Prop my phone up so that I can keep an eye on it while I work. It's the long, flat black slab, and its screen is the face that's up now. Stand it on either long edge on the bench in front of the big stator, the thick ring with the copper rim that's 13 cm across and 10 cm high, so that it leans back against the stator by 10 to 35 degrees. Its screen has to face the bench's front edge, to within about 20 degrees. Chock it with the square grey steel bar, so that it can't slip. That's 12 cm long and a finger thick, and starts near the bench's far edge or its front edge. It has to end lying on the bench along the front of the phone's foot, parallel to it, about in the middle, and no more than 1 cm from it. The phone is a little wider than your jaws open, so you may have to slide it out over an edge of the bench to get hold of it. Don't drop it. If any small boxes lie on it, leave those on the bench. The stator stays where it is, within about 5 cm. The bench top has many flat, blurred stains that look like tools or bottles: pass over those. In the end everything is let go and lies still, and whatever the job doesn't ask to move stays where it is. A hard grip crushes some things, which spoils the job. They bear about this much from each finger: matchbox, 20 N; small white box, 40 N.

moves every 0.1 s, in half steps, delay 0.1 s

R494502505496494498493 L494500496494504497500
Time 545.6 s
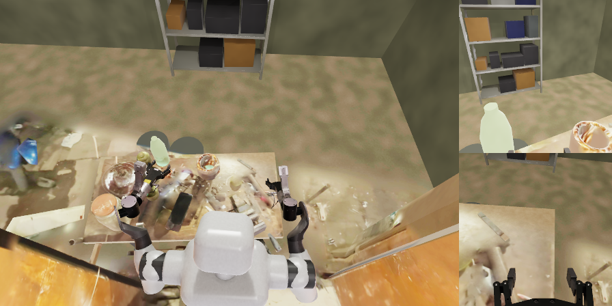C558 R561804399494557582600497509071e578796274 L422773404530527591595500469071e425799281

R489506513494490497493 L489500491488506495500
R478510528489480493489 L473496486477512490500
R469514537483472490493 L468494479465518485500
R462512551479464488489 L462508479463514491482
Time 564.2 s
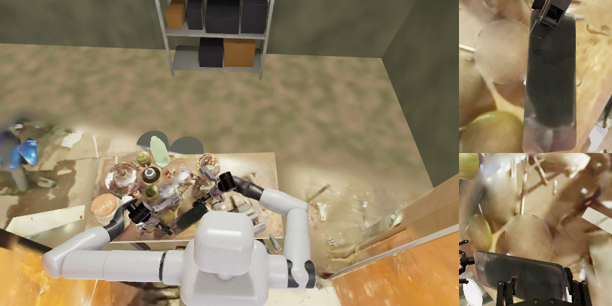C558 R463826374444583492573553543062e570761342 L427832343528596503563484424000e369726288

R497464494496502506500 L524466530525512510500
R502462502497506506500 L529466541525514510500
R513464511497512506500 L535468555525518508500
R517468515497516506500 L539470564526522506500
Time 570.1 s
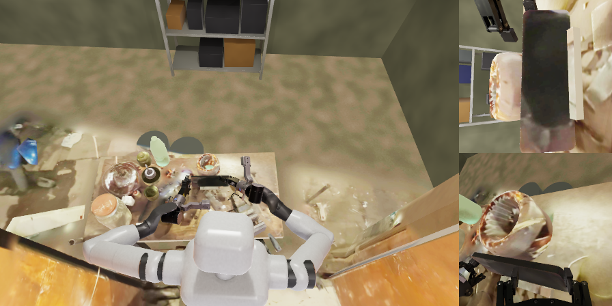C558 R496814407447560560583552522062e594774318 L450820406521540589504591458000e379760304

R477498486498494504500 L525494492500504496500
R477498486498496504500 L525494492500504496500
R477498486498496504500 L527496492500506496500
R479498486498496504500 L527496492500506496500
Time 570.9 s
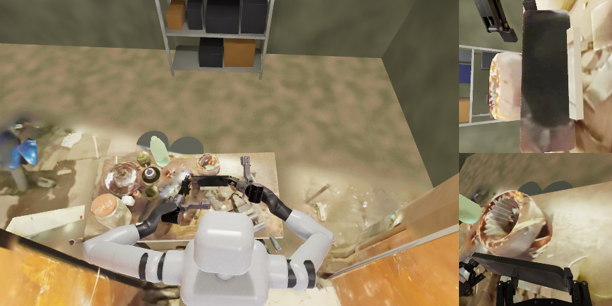C558 R496814407447560560583551522062e594774318 L450820406521541589504591458000e379760304

R493498491500496504500 L510496495500506496500
R501498494500496504500 L502498496500504496500
R508496497 L492496495
R516492499 L484494495
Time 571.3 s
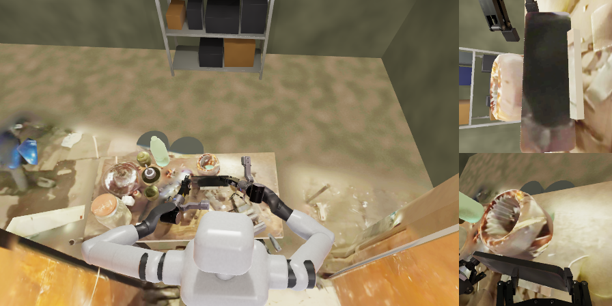C558 R496814406445559559582553523062e595774318 L449820406523540589505591458000e378758303

R530478505 L481476484
R538464505 L484460473
R542446506500500500504 L489440463500502500533
R544438504 L492430455500502500533
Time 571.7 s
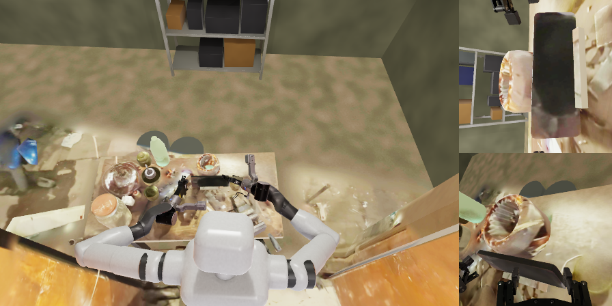C558 R500810406444559558581554523061e598772317 L447815403524540589505591458000e375754300

R536434505502500498509 L496430453500500500540
R524436504502502498507 L498434456500500500540
R510450503e504496500 L501452466500502500535
R504464502e498502500 L500466476502502502520
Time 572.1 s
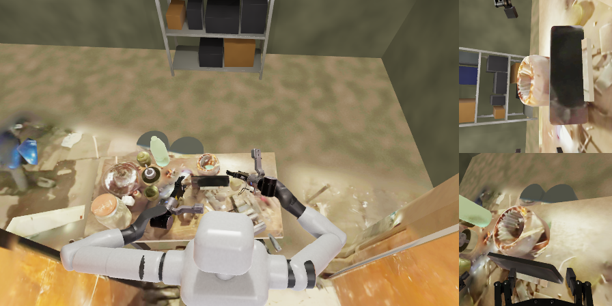C558 R507797407444560558581554523069e603767316 L445801394524540589506590458057e371741295

R500484500 L499486486500500500507
R500496500 L501496494
hold
hold
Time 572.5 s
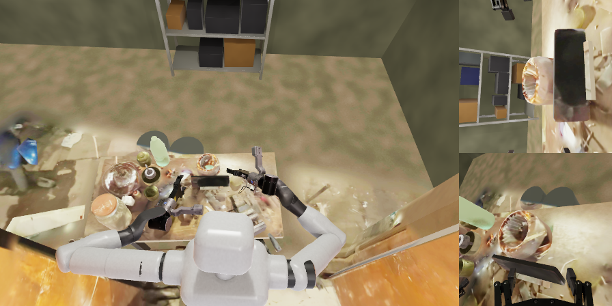C558 R507794407444559558581554523070e603767316 L445798392524540589505591458070e370738293

hold
hold
hold
hold
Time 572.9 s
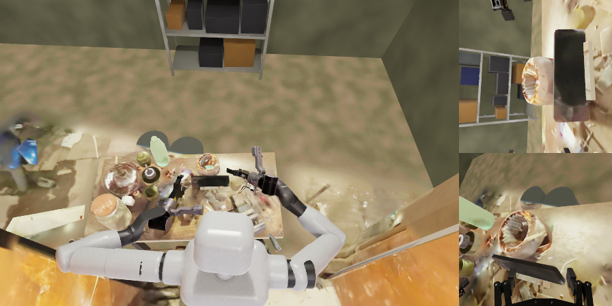C558 R507794407444559558581553523070e603767316 L445798392524540589505591458070e370738293

hold
hold
hold
hold
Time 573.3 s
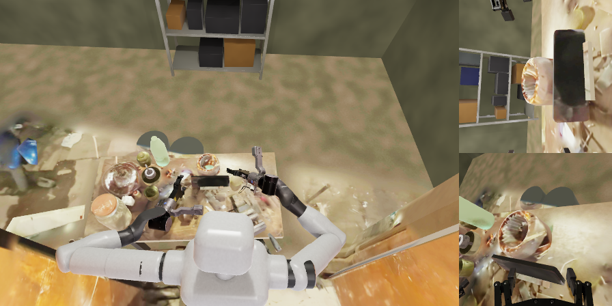C558 R507794407445559558581553523070e603767316 L445798392524540589506591458070e370738293

hold
hold
hold
hold
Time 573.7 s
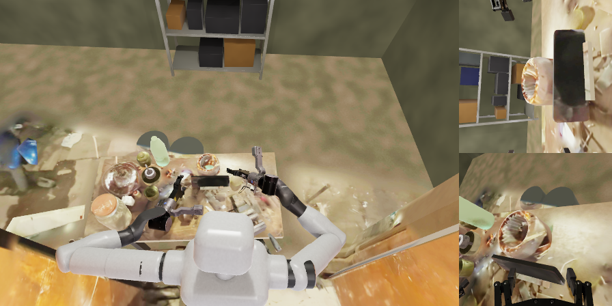C558 R507794407445559558581553523070e603767316 L445798392524540589506591458070e370738293

done
